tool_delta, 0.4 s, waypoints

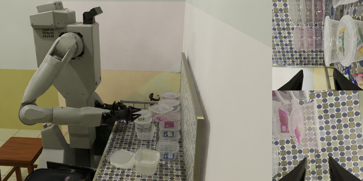R 21 715 1559, 94 0 33, 3 -99 -10, 33. L -87 869 1955, 98 0 -19, 0 100 0, 46. Camera 996, 0 34 94, 100 0 0

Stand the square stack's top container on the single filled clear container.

R506507529501506487501 L501500500499500500501
